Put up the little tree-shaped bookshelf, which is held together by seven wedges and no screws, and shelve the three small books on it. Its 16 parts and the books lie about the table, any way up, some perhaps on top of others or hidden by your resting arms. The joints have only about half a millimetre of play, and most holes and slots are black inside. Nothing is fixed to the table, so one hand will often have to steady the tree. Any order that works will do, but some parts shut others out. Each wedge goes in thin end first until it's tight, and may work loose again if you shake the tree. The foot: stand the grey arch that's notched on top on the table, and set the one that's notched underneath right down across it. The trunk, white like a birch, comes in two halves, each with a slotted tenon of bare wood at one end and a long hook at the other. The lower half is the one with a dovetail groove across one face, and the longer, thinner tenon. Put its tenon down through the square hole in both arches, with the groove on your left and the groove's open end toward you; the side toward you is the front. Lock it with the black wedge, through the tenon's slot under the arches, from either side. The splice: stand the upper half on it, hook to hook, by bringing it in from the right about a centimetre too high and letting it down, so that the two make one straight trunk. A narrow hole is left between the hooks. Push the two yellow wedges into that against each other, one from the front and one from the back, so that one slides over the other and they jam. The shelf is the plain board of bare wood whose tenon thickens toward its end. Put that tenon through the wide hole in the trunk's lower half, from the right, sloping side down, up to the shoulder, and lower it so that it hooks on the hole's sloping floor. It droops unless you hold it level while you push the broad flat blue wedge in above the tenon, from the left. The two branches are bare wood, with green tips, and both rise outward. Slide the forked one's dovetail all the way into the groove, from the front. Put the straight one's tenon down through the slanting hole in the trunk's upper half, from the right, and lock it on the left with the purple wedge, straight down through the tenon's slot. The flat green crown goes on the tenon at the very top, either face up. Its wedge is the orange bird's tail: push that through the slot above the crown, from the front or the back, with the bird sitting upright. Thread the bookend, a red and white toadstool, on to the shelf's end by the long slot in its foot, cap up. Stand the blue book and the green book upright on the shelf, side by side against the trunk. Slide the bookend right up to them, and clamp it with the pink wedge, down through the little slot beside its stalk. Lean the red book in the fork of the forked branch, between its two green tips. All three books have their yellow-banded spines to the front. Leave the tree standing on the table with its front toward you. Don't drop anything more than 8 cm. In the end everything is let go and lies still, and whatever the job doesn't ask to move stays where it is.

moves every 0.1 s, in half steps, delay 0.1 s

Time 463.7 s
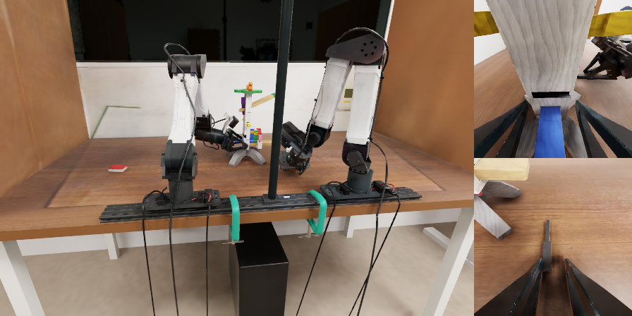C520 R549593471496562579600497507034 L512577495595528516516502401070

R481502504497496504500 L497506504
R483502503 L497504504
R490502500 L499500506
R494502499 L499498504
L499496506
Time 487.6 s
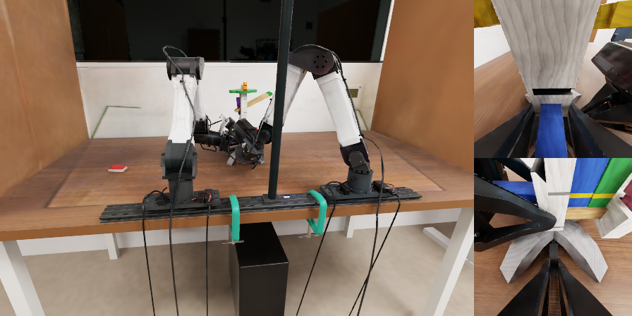C520 R509592485486557581598499518012 L509578497595523520520502402044

R499510496 L495498517509496506490
R499510496 L495498515507496505490
R499510496 L495498515507496505490
R499508496 L495498513507496505490
R499508496 L495498513507496505490
R499508496 L495498513507496505490
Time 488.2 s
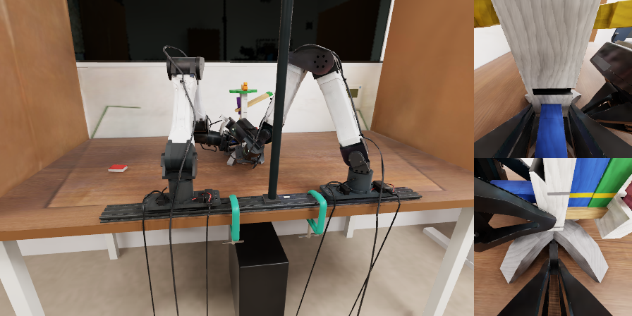C520 R509592485486558580598499518012 L509578497595523520520503402044

R499508496 L495500513505496505490
R499508496 L496498511506498503490
R499508494 L496498511506498503490
R499506496 L496498509506498503490
R501506496 L496498509506498503490
R501506496 L496498509506498503490
R501506496 L496498509506498503490
R502506498 L496498509506498503490
R502506498 L496498509506498503490
R502506498 L496498509506498503490
R501506496 L496498509506498503490
R500500500500500498500 L509496498502502500490
R499492504502502498500 L521494484500506498490
R499492504502502498517 L520494483500506498531
R498494502502502498517 L516496483498506498531
R497490504504502499509 L510498478487504495518
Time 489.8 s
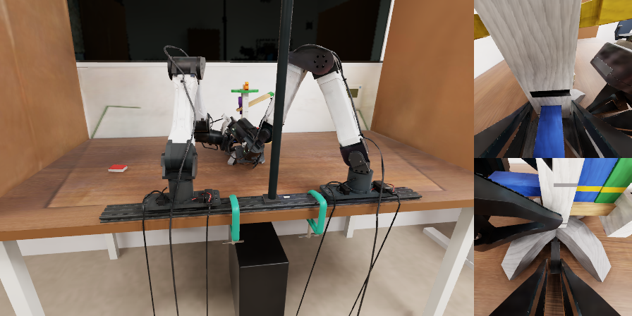C520 R509593485485560578598499519023 L510577499594525522520513403064

R500484508508504500500 L505504473475504491500
R500484508510506500500 L506504469472504488500
R502484509510506500500 L506502469472504486500
R502484509508506500500 L506502469472504486500
R502484509508506500500 L506502471474504489500
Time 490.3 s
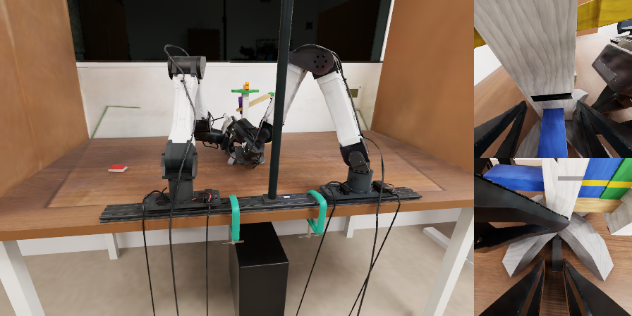C520 R509593485485561578598499519028 L511577499594525522519516403073

R505484485507502497500 L477494481479500492500
R512488460503500496500 L448482494489498494500
R515490454 L441474509505496497500
R523482458 L424468516517496505463
R526476462 L419470509518498512463
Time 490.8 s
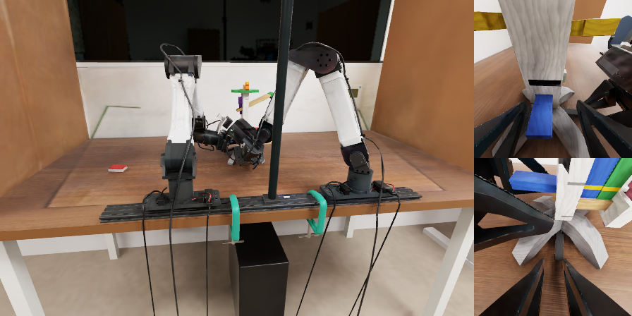C520 R508591480485559579598496521028 L505576494595525518520495402064

R523476466 L425472510528500516484
R516462472497502504522 L421474507534500523500
R511450476495500505522 L419478498527502530500
R502436478496498509510 L409480495524500535500
R520444490489492506500 L406482492523502541500
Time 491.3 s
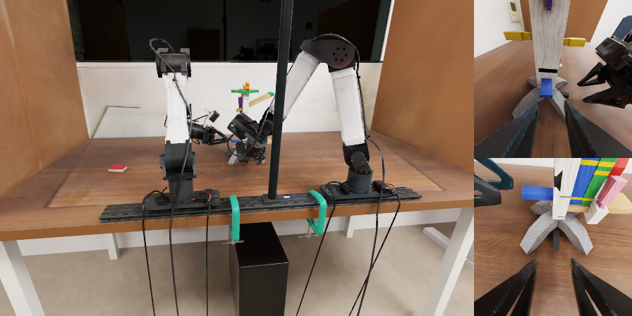C520 R510583474486560579598495521049 L491571491593532519522492403037

R545460501482488500500 L405486484518502544500
R556474507478484498500 L414490481514504545500
R563488510476476495500 L416494473507504548500
R556494507474464495500 L415496465500502551500
R539502499478466496500 L428500474502502543500
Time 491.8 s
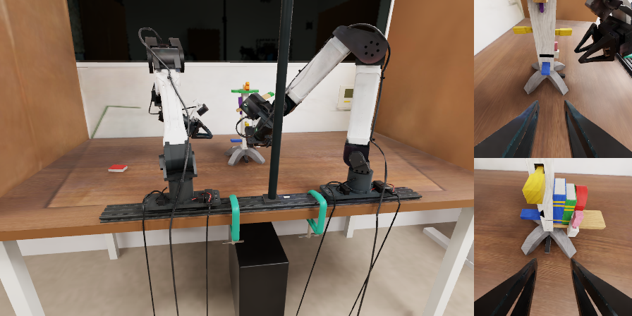C520 R519572477478566571596501529049 L475566484582553520524499403037

R531502496484458501500 L426500469497500544500
R533506496485452503500 L426500459491500547500
R539502499491448506500 L424498451487498555500
R529496496496442509500 L424498449487498557500
R525508487502440509500 L433500446485498558500
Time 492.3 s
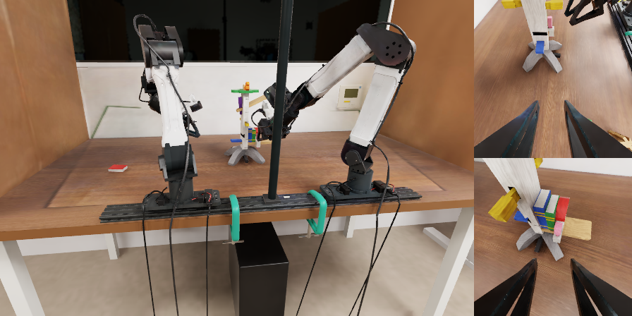C520 R526568481463568563588505547049 L465563477567572518525502403037

R522516480508438510500 L439506445479496557500
R521524474512440511500 L448508443477492557500
R518526471517442509500 L452512442475490556500
R512536468520444510500 L462512442475490556500
R508548467523446509500 L466514444475490556500
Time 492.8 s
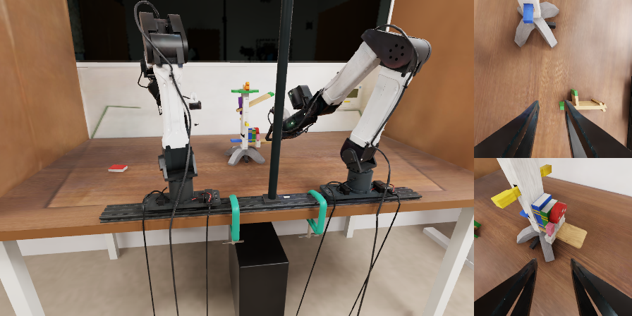C520 R533568484441557558572503570049 L457561469540591514525504403037

R485572471511456504500 L471516450478490553500
R464590475500466500500 L475518452478488549500
R461582480494476499500 L477516461481488543500
R478558477492484498500 L483520464481488545500
R488526477494490501500 L489522463482486551500
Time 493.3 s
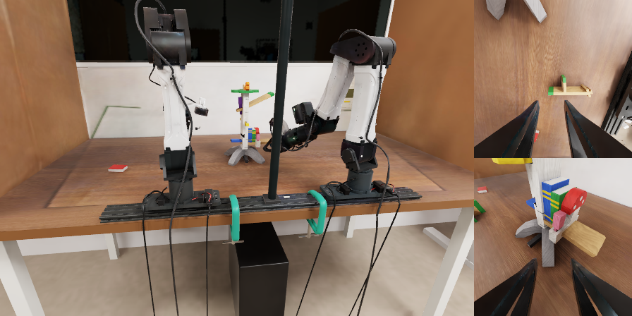C520 R530580485430549552558496582049 L456562460513599506526502404037

R493508482495492503500 L499534463481486555500
R494508480495492503500 L501540465483484558500
R496508481496492501500 L490532478489484545500
R496510481494492501500 L479532492495484536500
R497510483494494501500 L474536499497486526500
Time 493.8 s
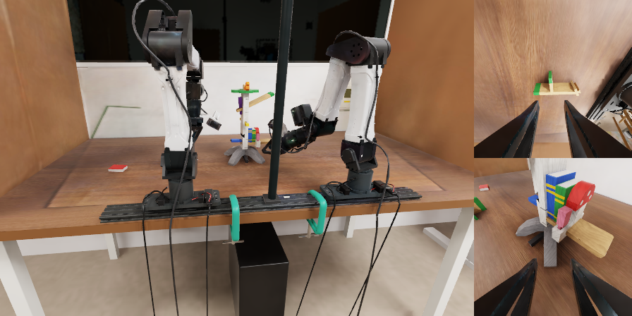C520 R529580485429549551556496583049 L461567454489599496528499404037

R499510485494496501500 L478540496496490522500
R500512488 L481540494494494519500
R502510490 L483534495493496517500
R503506494 L484530497493496515500
L484530497493496515500
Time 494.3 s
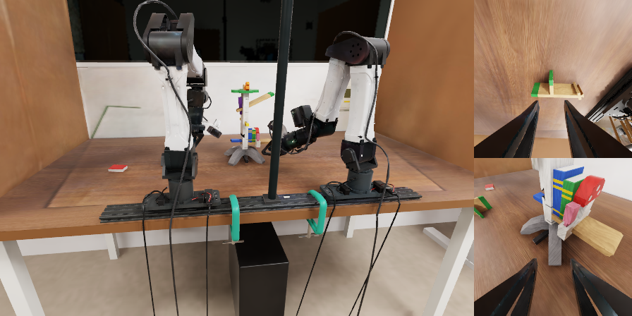C520 R529581483427550548554498584049 L460572453482598495532501405037

L484530497495498513500
L485530495495498513500
L485524495495498513500
L484518497493498513500
L484514499494498511500
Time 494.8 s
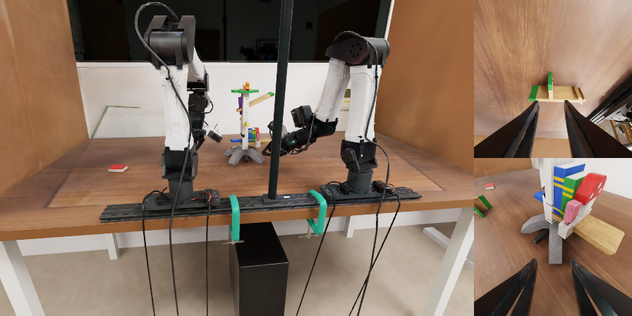C520 R529582482428550547554499584049 L460576453480598495532501405037

L484512499496498511500
L485510501496498509500
L485510501496498509500
L488508500497500507500
L490504500499500506500
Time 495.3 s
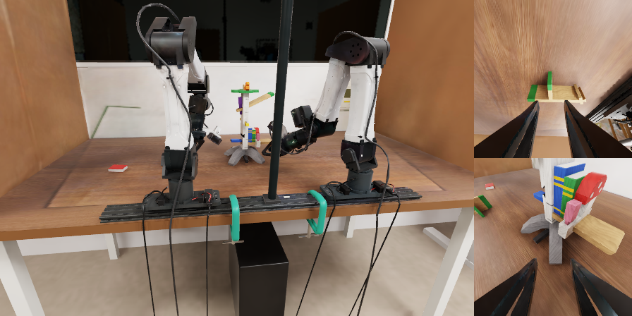C520 R529582482428550547554499584049 L459577453478597492533500406037

L494502501
hold
hold
hold
hold
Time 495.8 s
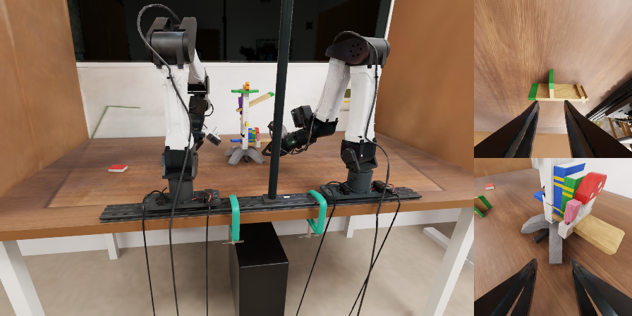C520 R529582482428550547554499584049 L458577453475597492533501405037

R490510510500500502500 L492520498500498500500
R480518517499498504500 L486536497502496502500
R476522520 L485538493
R471512523 L483532491
R466500528503498505500 L485526493
R466500526 L487524493
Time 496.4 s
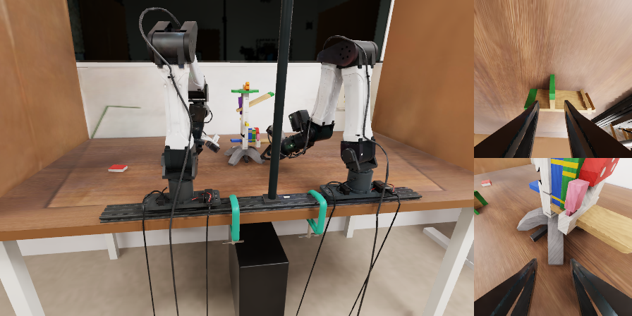C520 R527587484428551546554501584049 L457584453475596494534503406037

R473498523 L491518494
R475498522 L493514497
R477498524506502503500 L493514497
R475500524506502503500 L491514496
R477500522 L491512496
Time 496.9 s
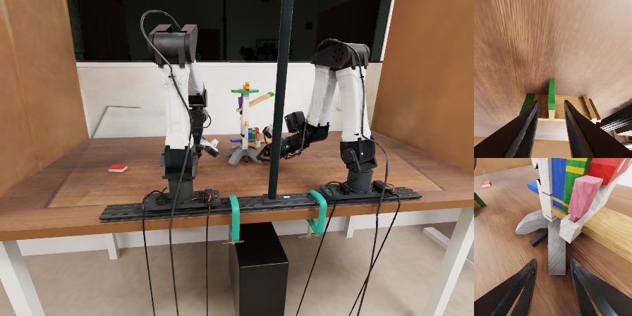C520 R524588485427551545554502584049 L456588452474596493535503406037

R480498521 L492510498
R480496521506500501500 L492510498
R482494519506500501500 L494506497
R484494517506500501500 L494504497
R487494516 L494500499
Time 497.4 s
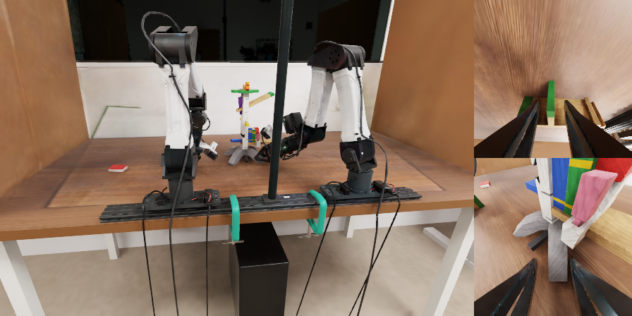C520 R522589486427551545554503584049 L455590452474596493535503406037

R487494516 L494500499
R487494516 L496500499
R487494514 L496500499
R492496511
R495498507
R497498504
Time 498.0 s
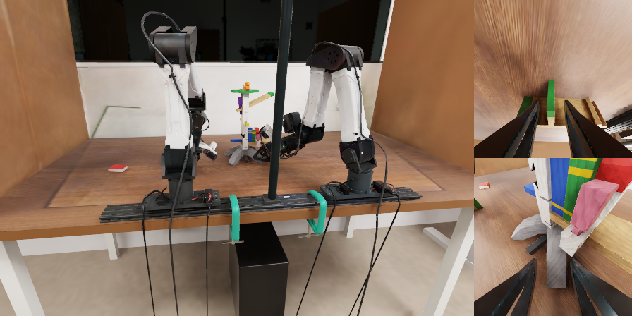C520 R521589488426550546554502584049 L455590452474596493534502406037

hold
hold
hold
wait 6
R500500500500500500465 L500500500500498500463
R500500500500500500465 L500500500500498500463
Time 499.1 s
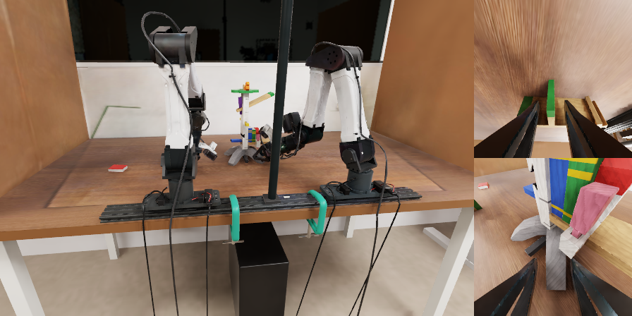C520 R521588488426550546554501584040 L455590452474596493534502406025

R500500500500500500484 L500500500500498500488
R500500500500500500489 L500500500500498500493
R500500500500500500490 L500500500500498500493
R500500500500500500490 L500500500500498500493
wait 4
L500466510504500499493
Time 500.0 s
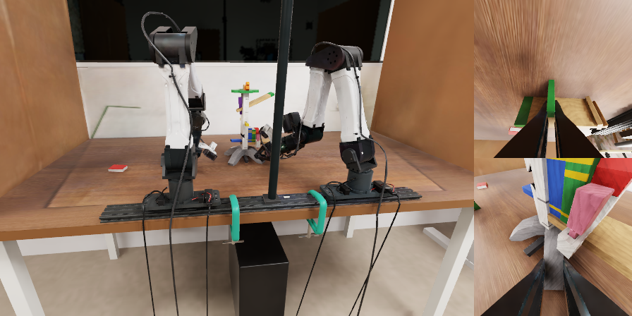C520 R521588488427550547554501584026 L455590452474596493534502406008

L500434520510500500493
L505408538522494494493
L510394555534490490493
L525402562543488486493
L538412566550488483493
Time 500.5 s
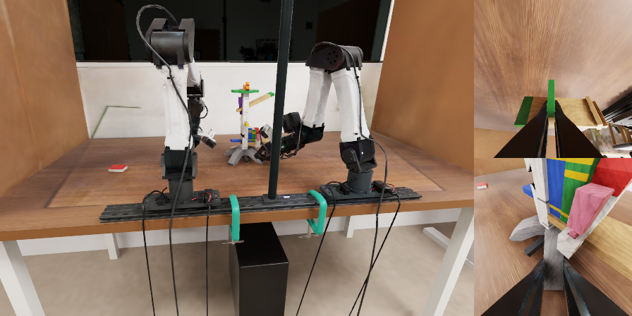C520 R521588488427550547554501584026 L454578455475597498538508408008

L548422558551484479493
L551426553549482477493
L555442541547482477493
L557454531543482476493
L555462523541480477493
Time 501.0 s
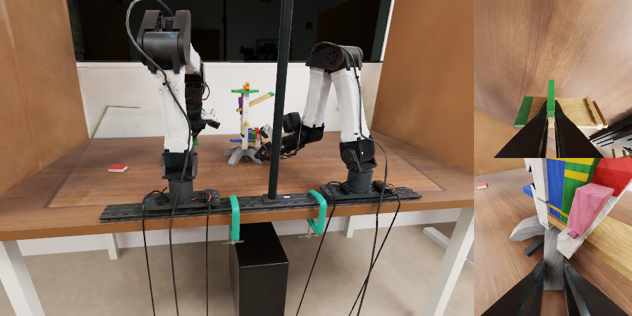C520 R521588488427550547554501584026 L460566465482595525550530419008

L550472516539478479493
L550474516539476479493
L550474516539476479493
L548476513539474479493
L545478511540474481493
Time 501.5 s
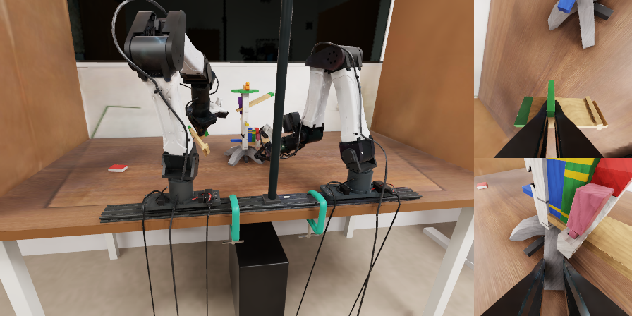C520 R521588488427550547554501584026 L470562471489587548564543436008

L542478506540472483493
L540476506542472484493
L538476503542470482493
L536476501544470482493
L535478499544468482493
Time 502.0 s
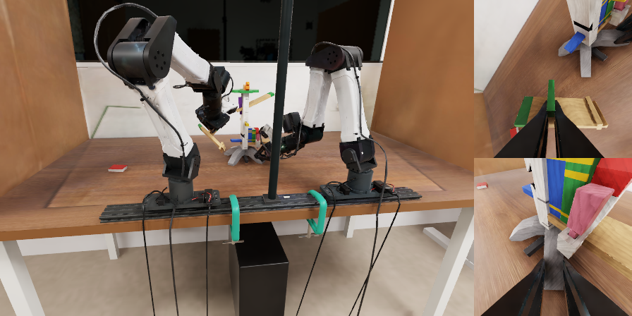C520 R521588488427550547554501584026 L480559474490572568576550459008

L531478498544468484493
L527480497544466484493
L525480495546466484493
L522486494544466484493
L518492491543466486493
